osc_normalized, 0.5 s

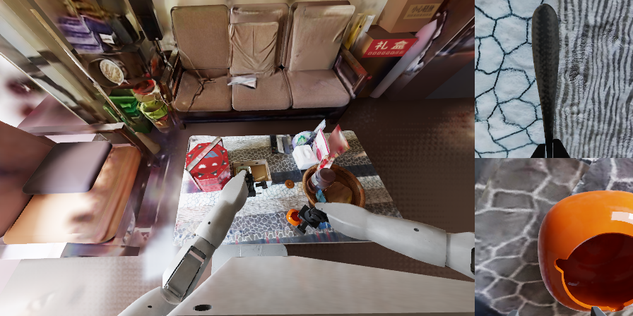R 292 -296 100, 1 -1 -100, 72 70 0, 36. L 437 -4 114, -7 -18 -98, -99 -13 9, 4. Base. Camera 158 59 997, 52 1 -86, -1 -100 -2

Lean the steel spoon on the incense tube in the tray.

[0.000, 0.000, 0.000, 0.000, 0.000, 0.000, 0.16, 0.301, -0.160, 0.005, -0.012, 0.029, -0.020, 1.00, 0.000, 0.000, 0.000]
